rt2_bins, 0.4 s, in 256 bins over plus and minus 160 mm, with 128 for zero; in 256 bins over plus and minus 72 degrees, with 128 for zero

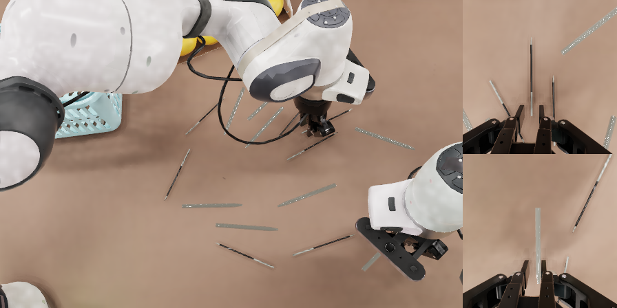R 202 -206 27, 1 -1 -100, 69 72 0, 20. L 432 -33 25, -1 2 -100, -87 -50 -1, 27. Camera 7 -2 851, 39 14 -91, 8 -99 -12

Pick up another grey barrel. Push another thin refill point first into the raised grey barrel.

0 128 128 126 128 128 128 193 128 128 125 128 128 128 175
